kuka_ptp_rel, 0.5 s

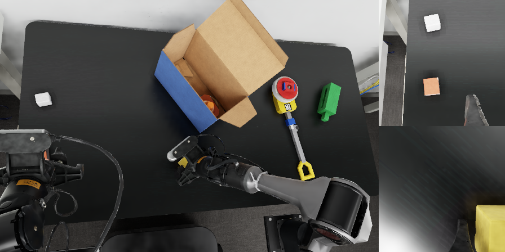R joints 54 115 -56 -15 24 30, 238 -23 14, 18 13 -97, 60 -80 1, 55. L joints 11 58 -49 -10 53 14, 259 317 269, 57 -3 -82, -6 -100 0, 38. Camera 163 197 850, 22 -27 -94, -12 -96 25

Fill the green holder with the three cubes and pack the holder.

R: PTP_REL {A1 -0.12, A2 0.16, A3 -0.09, A4 0.49, A5 0.17, A6 -0.34}
R: GRIP(55.4)
L: GRIP(38.1)
